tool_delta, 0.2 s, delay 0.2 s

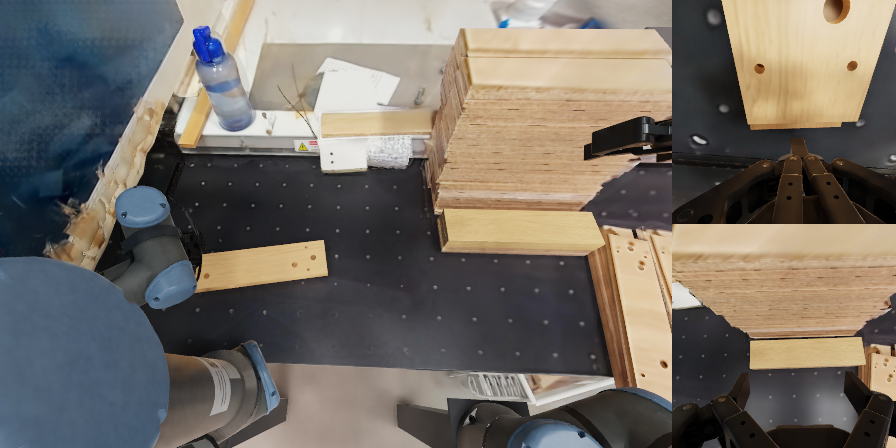R 381 320 283, 4 87 48, 100 -1 -6, 88. L -436 700 254, -37 93 -4, 12 0 -99, 0. Camera 742, -1 87 49, 100 1 0

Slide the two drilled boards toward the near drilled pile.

L503501507500500500500
